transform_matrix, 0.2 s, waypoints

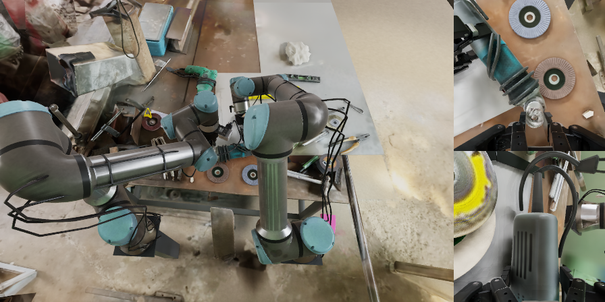R 403 -116 41, -78 -20 -60, -58 -15 80, 70. L 361 49 121, 0 0 -100, -91 41 0, 28. Camera -135 -33 1038, 46 1 -89, 4 -100 1
right matrix: 0.245 -0.578 -0.778 0.403 -0.969 -0.145 -0.198 -0.116 0.001 0.803 -0.596 0.041; gripper: 0.070
left matrix: -0.408 -0.913 0.005 0.361 -0.913 0.408 0.000 0.049 -0.002 -0.004 -1.000 0.121; gripper: 0.028

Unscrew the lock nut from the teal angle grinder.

right matrix: 0.245 -0.578 -0.778 0.403 -0.969 -0.145 -0.198 -0.116 0.002 0.803 -0.596 0.041; gripper: 0.083
left matrix: -0.408 -0.913 0.004 0.360 -0.913 0.408 0.001 0.057 -0.002 -0.003 -1.000 0.121; gripper: 0.000
